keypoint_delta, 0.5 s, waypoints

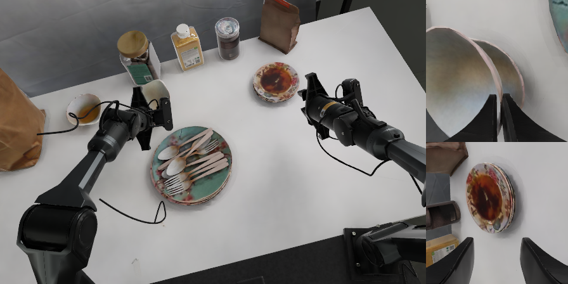R 148 702 438, -26 66 70, 23 75 -62, 40. L -271 737 439, -4 83 55, 4 55 -83, 3. Camera 838, -11 90 43, 99 12 0

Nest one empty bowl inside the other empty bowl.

R500500500499496503501503498 L482516509494491512493495504
